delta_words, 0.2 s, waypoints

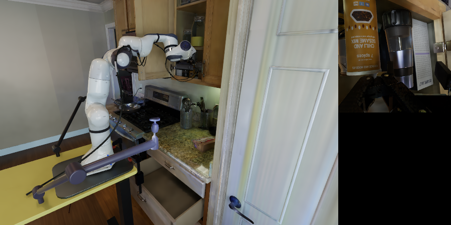R 125 102 1479, 6 40 91, -99 -8 10, 62. Camera 725, 0 34 94, 100 0 0

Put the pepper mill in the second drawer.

R right 12 up 33 near 2 tipaway 5 cw 1 tipright 5 close 1
